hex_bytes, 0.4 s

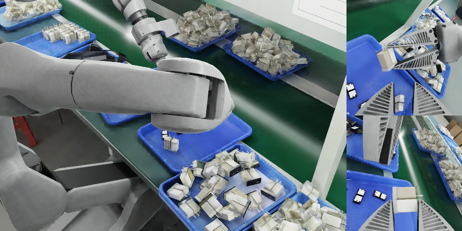R 94 755 979, 5 59 81, 77 -54 35, 43. L 6 719 1005, 46 66 -60, -27 -54 -80, 33. Camera 910, -1 64 77, 100 1 0

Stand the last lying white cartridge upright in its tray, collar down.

8B77CB7568F79754EDB128E17EE7417287FD70AB4F
